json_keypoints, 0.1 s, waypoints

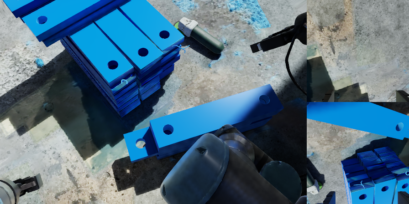R 316 -487 525, 51 27 -82, -4 96 29, 88. L 355 252 501, 38 18 -91, 15 96 26, 88. Camera 121 13 1100, 34 -24 -91, -57 -82 0
{"right": {"points": [255.1, -519.1, 623.0, 318.1, -538.5, 509.2, 313.9, -435.6, 540.2]}, "left": {"points": [309.6, 229.9, 609.7, 363.5, 303.1, 514.6, 347.2, 200.4, 487.2]}}

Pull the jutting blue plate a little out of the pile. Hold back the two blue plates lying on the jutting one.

{"right": {"points": [209.7, -621.6, 549.1, 275.2, -613.5, 435.4, 269.4, -520.7, 489.6]}, "left": {"points": [273.4, 141.1, 514.7, 350.7, 223.1, 447.0, 324.4, 133.4, 393.7]}}
